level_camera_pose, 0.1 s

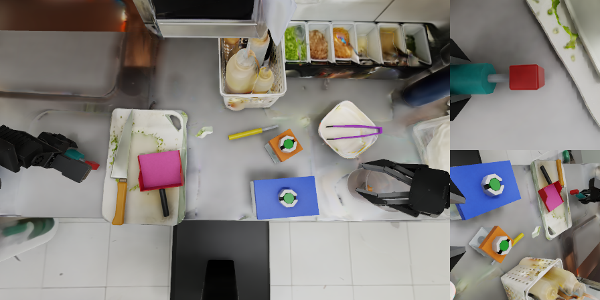R 305 469 2, -71 66 24, 32 0 95, 48. L -469 670 87, -17 98 9, -49 0 -87, 30. Camera 707, 1 99 14, 100 -1 0
R576617251429566524532500595048 L383667272483598509451500413030

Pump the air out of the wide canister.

R573615250427566519525500597050 L383665273483598510450500413019
